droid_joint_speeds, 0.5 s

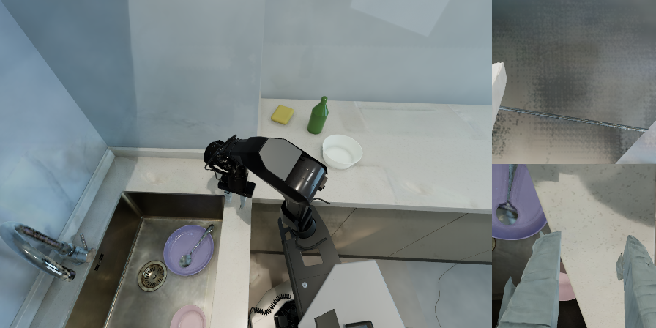R joints -44 75 -48 46 20 73, 178 -408 284, 8 6 -99, -90 43 -5, 36. L joints 3 1 -1 -1 -3 0, 145 330 346, 94 0 -35, -1 -100 -3, 101. Camera 192 -59 964, -8 -59 -80, -99 13 0

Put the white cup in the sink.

[-0.75, -0.01, 0.05, 0.20, 0.06, -0.24, 0.64, 0.00, 0.00, 0.00, 0.00, 0.00, 0.00, 0.00]
